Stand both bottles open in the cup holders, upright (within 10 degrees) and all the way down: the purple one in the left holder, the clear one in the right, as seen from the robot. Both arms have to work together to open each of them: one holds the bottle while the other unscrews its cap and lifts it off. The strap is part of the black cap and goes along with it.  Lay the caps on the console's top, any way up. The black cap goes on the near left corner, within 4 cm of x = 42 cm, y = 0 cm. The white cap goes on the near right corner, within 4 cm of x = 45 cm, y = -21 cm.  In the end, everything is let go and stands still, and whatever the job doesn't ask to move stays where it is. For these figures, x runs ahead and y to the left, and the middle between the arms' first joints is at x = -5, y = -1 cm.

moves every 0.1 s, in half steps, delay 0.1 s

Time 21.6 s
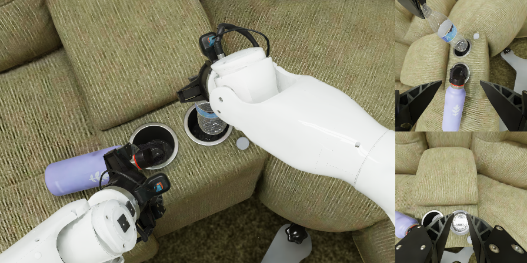C571 R506715348481586547592499539028e571631268 L476726310518580557544545422080e417642218

R499560498 L465528510485504521500
R502558492e470526489 L467520517489502518500
R500544492e476522490 L471516516492502517500
R498536493 L475520510490502516500
R498530493 L477518511490502514500
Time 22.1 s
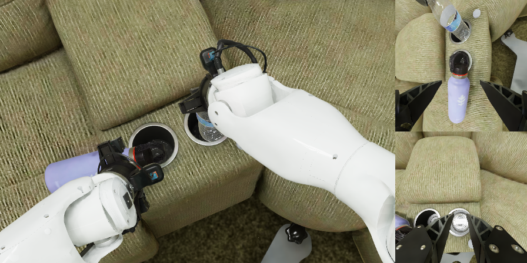C571 R506726348481586547592499539028e565635266 L468732312506588547536543417080e420639225

R499524496 L483512510493502513500
R499516496 L488508507494502509500
R499512496 L492506506495502505500
R499510498 L488506505497502505500
R500510498 L488508505496502507500
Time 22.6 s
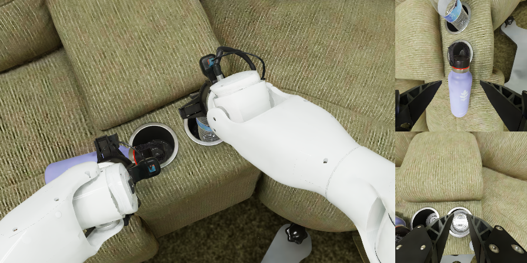C571 R506731348481586547592499539028e562636266 L463736313499591542531540414080e424638230

R500510498 L491508504496502507500
R499510498 L493508504496500507500
R499508498 L493506502
R499506498
R500504498
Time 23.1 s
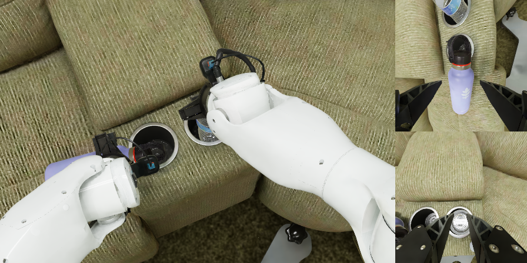C571 R506732348481586547592499539028e561637266 L461737314494592539529539413080e427637233

hold
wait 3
R500502498500500498540 L496520507
R500502498500500498540 L494538515
R500480490498500500536 L496550516
R504458484498502500517 L502552517
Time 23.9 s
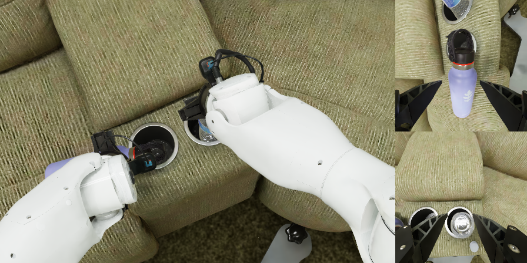C571 R506732347481587546592499539060e562637266 L459742317494592539528539413080e430638234

R509442480499510504500 L503544513
R515442473497516505500 L506534510
R512462478495510505500 L507522506
R509470480495510505500 L505516503
R511470480495516505500 L504514501
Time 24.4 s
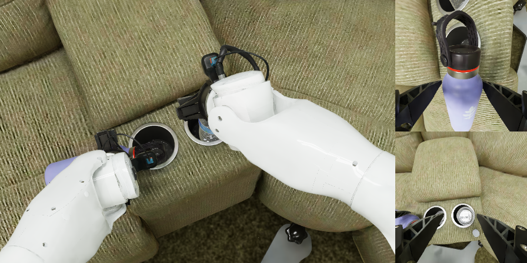C571 R506720342482587545595503531070e572636264 L459750320494592539528539413080e442641236

R507470479497514505500 L502512500
R508478483497510503500 L504510499
R507488489498506501500 L502506499
R506488493498506501500 L502506499
R506488493498506501500 L500504498
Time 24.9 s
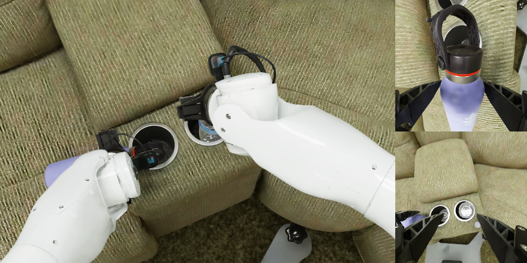C571 R507714337483588544597508521070e576637262 L459752321494592539529539413080e446642237

R506486493498506501500 L503504497
R506488491498506501500e507508489 L503504497
R504488493500506502500e507510489 L503504497
R505492489498506501500 L500504498
R504494493
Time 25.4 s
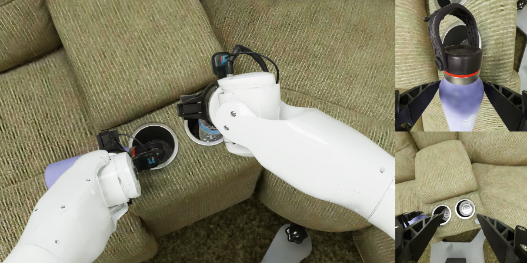C571 R507711335484589543598510517070e578637261 L459753321494592539528539413080e447642237

R506496501 L500502500498498500460
R504500501 L500500500498498500460
R504500501 L501498502500500500460
R504500501 L500500502500500500460
R504500501 L500500500500500500460
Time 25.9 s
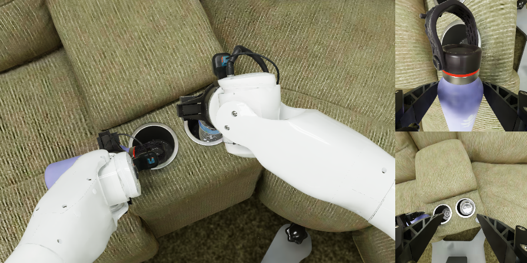C571 R507710335484589543598510516070e578638260 L459753321494592538529538412072e448642237

R504500501
hold
hold
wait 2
L500494502
L500488502
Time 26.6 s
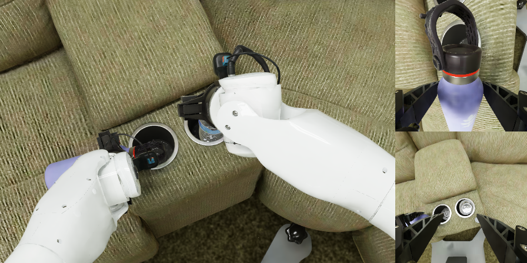C571 R507710335484589543598510516070e578638260 L459753321494592538529538412072e447642237

R499492494500504502500 L499472504
R499486487497508503500 L492458506
R498478481497512505500 L492440508505498497490
R497472477494514507500 L494428509508496494490
R496470474494514507500 L500428508516492485490
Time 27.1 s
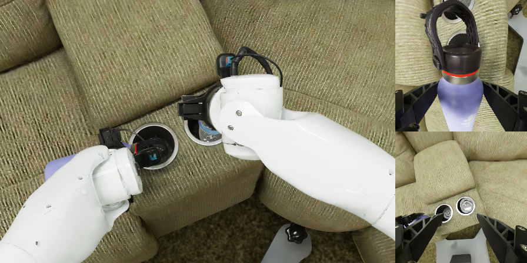C571 R508707332485589542599513508070e579638259 L461744320495592539529539413073e437640236

R497470477494514507500 L504432507521488480490
R498472473494514507500 L507440498522486477490
R498470475494516507500 L512446493523486475490
R496470474494516507500 L513448491523486475490
R496470474496516507500 L516448492523486475490
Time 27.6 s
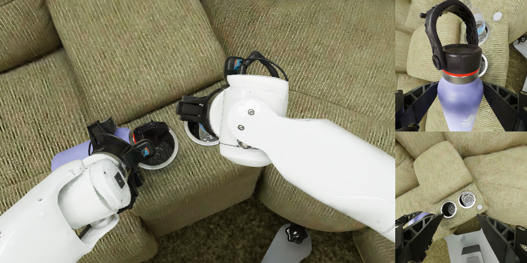C571 R507699326485591539598519493070e582639257 L466727322507582557547548425073e422640226

R496472472494514507500 L518456494525486475490
R498472473494514507500 L520464495525486473490
R497470477494516507500 L519482490523488473490
R498470475495514505500 L518492492523488475490
R496468474496514507500e514480510 L518496492523486475490
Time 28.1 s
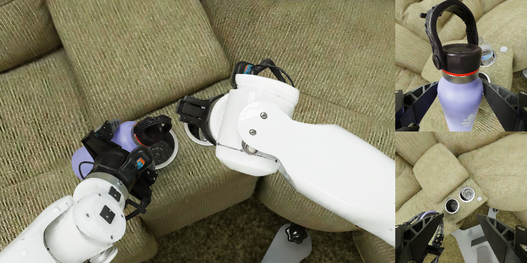C571 R507690319486592536594524476070e583639256 L471716322517561577568550446073e419646213

R494468474496516507500e517474514 L524496496523486475490
R502466484497516505500 L526498494521486474490
R496466481497514505500 L526496496523486473490
R486476480495514505500 L525496498523488473490
R473482483494514507500e495480521 L526498496523488475490
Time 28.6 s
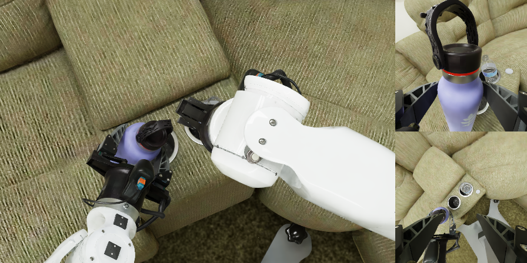C571 R507684313486593534588527462070e585636258 L476714322519540589583542463073e424652206

R454492487496514509500e480478530 L525494498525486475490
R453494499499514506500 L527494498523488475490
R463496501499508504500 L521496499512492484490
R464500495497504503500 L514496501511494488490
R466502496497508503500e484476525 L512490503514494487490
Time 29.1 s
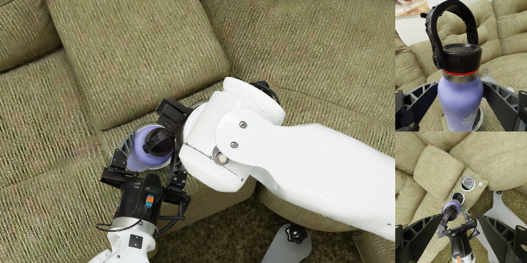C571 R498683310485594532582530451070e580634262 L481713321516521597592531478073e433657204

R466502496497506503500e487470530 L512496501511494488490
R478492507501504502500 L512494501511494488490
R482494506 L507494504508496492490
R482500500500502502500 L507496504505498495490
R482500500500504502500e493472521 L505492503506496493490
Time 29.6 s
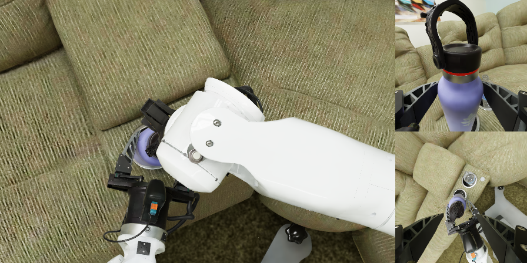C571 R493684309485594530579530446070e577631266 L483713321513511599596525485073e439659204

R480500499e494466523 L507492504508496492490
R487492509504504501500 L510494502508496494490
R488494507 L506496501505498495490
R490498500 L506494501
R494498501e500484510 L501496502
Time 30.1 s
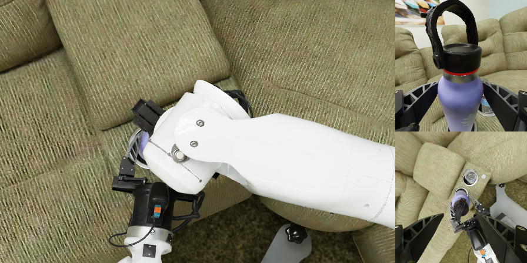C571 R489684309485594530576531443070e575628269 L485712321511506599597521488073e443660205

R496498501e500484508 L501494502
R501496506 L500494502
R499498506 L500494502
R499498504 L500496502
hold
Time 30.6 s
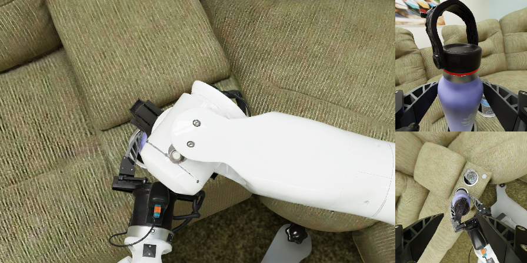C571 R489684309484594530576531443070e575626269 L485712321511506599597520488073e443660205

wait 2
R497522505
R494546509
R494564509497500497500
R492564508e482510500
R495544505e487502503
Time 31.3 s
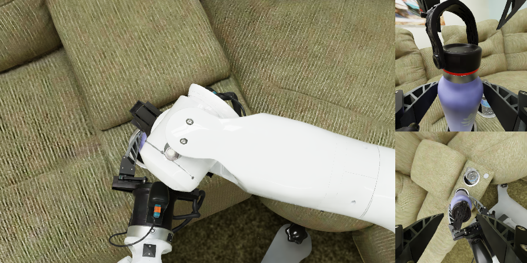C571 R488693311485594530576531443070e573628269 L485712321511505599597520488073e443660205

R497528505
R494524509
R495518503500500500460
R499508498498500500460
R498502500500500500460
